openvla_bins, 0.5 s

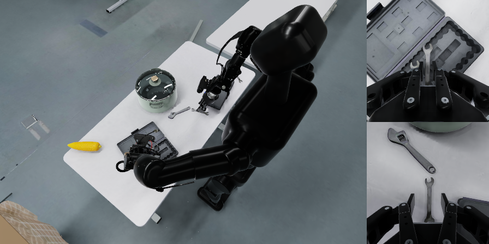R 94 -90 1274, -37 36 85, 30 -83 48, 49. L -171 167 1118, 6 11 99, 99 13 -8, 20. Camera 1113, -1 -50 -86

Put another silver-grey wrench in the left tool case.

129 127 128 128 128 128 145 125 138 140 128 128 128 98
